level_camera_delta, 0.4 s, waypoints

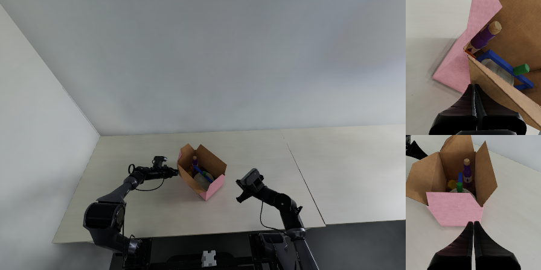R 184 730 313, -52 61 59, 75 0 66, 0. L -141 844 424, 62 67 41, 78 -52 -34, 0. Camera 987, 1 77 64, 100 -2 0

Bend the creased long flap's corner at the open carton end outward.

R499501498500500501500 L500501499500500500500
